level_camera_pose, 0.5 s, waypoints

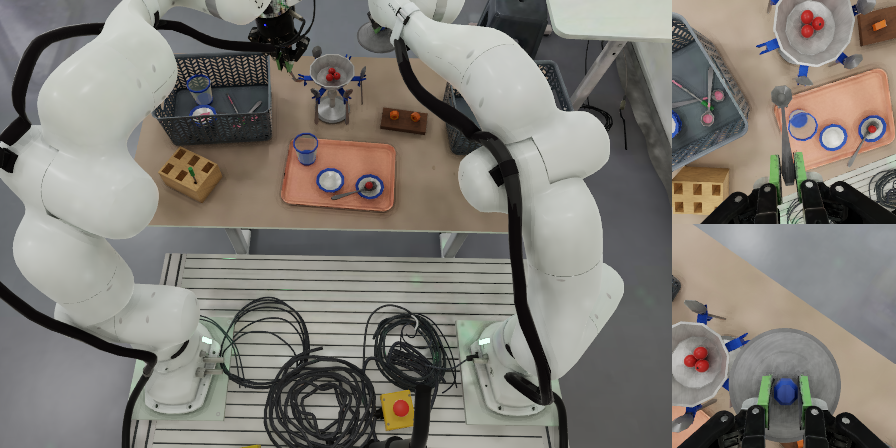R 120 796 959, -24 90 36, 84 0 55, 20. L -110 752 777, 7 99 8, 96 -5 -29, 12. Camera 1047, 1 89 45, 100 -1 0
R530699490476590536584500555020 L473688444507599508596495471012

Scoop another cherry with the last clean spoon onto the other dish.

R530699490476590536584500555000 L487691453507599513587500451000
